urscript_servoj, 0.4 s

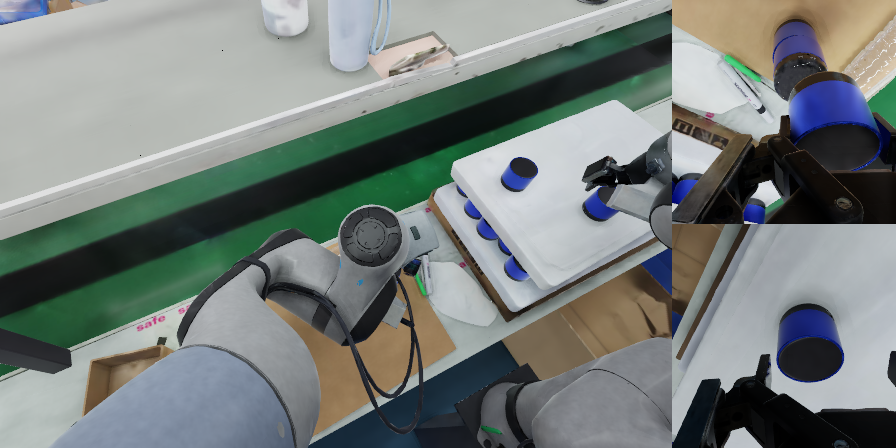R joints 2 -55 -48 -156 -54 123 43, 265 -620 271, 19 -27 -94, 81 59 0, 88. L joints -31 7 -21 -133 8 163 -6, 376 -182 186, 24 -31 -92, 79 61 1, 60. Camera 138 40 852, 45 -22 -87, -43 -90 0
servoj([0.0282, -0.9521, -0.8302, -2.7223, -0.9354, 2.1482, 0.7567]) # right
rq_move(0) # right
servoj([-0.5330, 0.1227, -0.3716, -2.3228, 0.1431, 2.8477, -0.1060]) # left
rq_move(81) # left

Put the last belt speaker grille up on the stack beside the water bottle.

servoj([0.0456, -0.9519, -0.8800, -2.6870, -0.9299, 2.1373, 0.6785]) # right
servoj([-0.5541, 0.1842, -0.3691, -2.2948, 0.1875, 2.8979, -0.1287]) # left
rq_move(198) # left
